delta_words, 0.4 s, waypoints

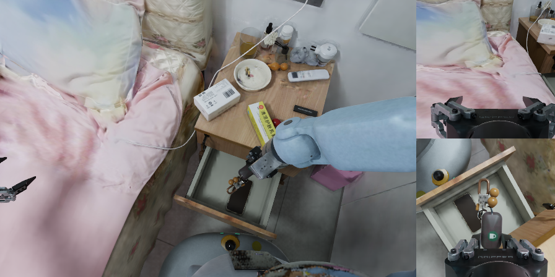R 135 802 225, -17 98 9, -61 -17 77, 35. L -487 670 193, 42 59 69, 86 -2 -50, 104. Camera 807, 0 93 38, 100 0 0

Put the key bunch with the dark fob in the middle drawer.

R left 35 down 151 away 10 tipaway 3 ccw 19 close 35
